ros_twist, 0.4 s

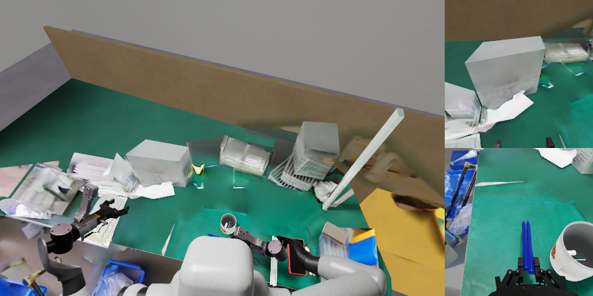R 294 -36 61, 28 80 -53, 95 -33 2, 15. L 358 429 283, 75 -32 -58, -37 -93 3, 71. Camera -59 -8 1217, 62 1 -78, 3 -100 1

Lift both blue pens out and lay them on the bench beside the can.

right_twist: {linear: {x: -0.009, y: 0.004, z: -0.049}, angular: {x: 0.03, y: 0.00, z: -0.03}}
right_gripper: {position: 0.000}
left_twist: {linear: {x: 0.000, y: 0.000, z: 0.000}, angular: {x: 0.00, y: 0.00, z: 0.00}}
left_gripper: {position: 0.071}
